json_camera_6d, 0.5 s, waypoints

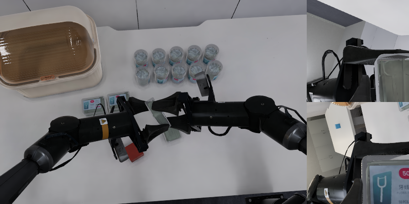R 24 30 610, -92 2 38, 34 50 79, 80. L 9 39 622, 89 -13 44, -40 -69 60, 71. Camera 845, 0 -34 -94
{"right": {"position": [0.024, 0.030, 0.610], "rotation": [0.180, -0.864, 0.471, 0.341, 0.504, 0.794], "gripper": 0.080}, "left": {"position": [0.009, 0.039, 0.622], "rotation": [-0.225, 0.712, 0.665, -0.402, -0.690, 0.602], "gripper": 0.071}}

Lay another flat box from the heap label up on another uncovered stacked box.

{"right": {"position": [0.024, 0.030, 0.610], "rotation": [0.180, -0.863, 0.472, 0.339, 0.505, 0.794], "gripper": 0.074}, "left": {"position": [-0.026, 0.044, 0.606], "rotation": [-0.193, 0.733, 0.652, -0.436, -0.659, 0.613], "gripper": 0.072}}
